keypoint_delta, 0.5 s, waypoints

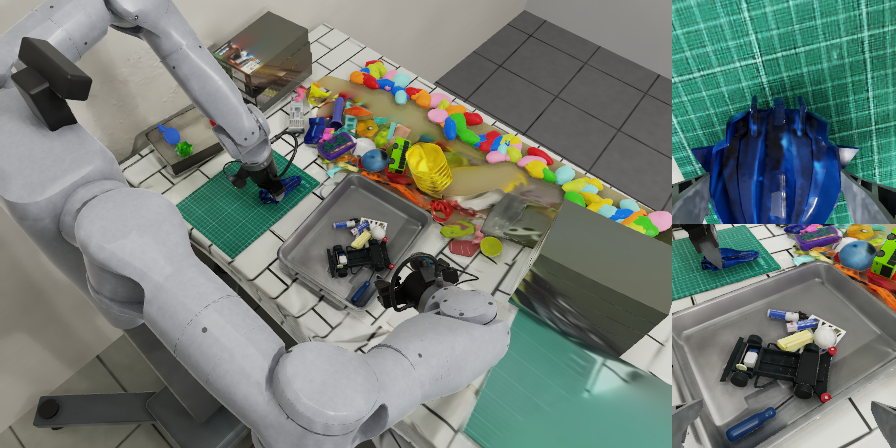R 117 862 488, -29 60 74, 93 1 37, 78. L -148 1017 803, 16 97 16, -59 -3 81, 58. Camera 1050, 0 82 57, 100 0 0

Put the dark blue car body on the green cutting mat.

R500500500 L500500500493500510508501488
